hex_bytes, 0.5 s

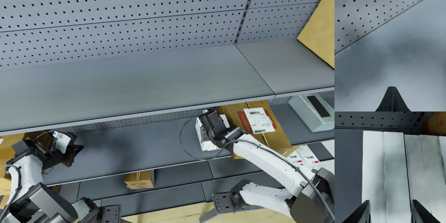R 189 654 407, 8 74 67, 98 -17 8, 39. L -409 653 318, 39 62 68, 87 -1 -49, 0. Camera 807, -2 78 62, 100 2 0

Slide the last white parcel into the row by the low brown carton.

7279456E68AB8318A496F800800800800800800FFF
